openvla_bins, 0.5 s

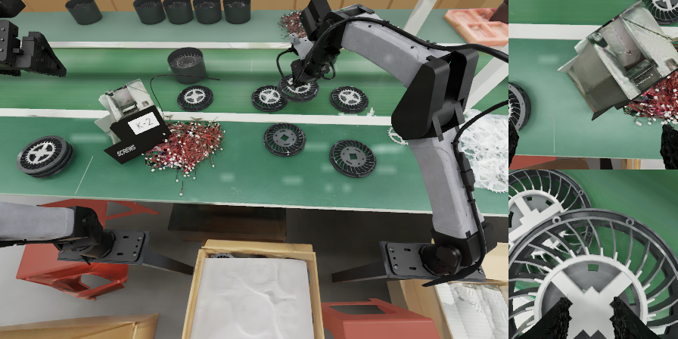R 148 -285 694, -18 11 98, 89 -41 21, 31. L -424 -194 413, 3 4 100, 100 3 -3, 94. Camera 557, -3 -50 -86

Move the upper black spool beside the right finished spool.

147 108 151 141 129 142 0 128 128 128 128 128 128 255
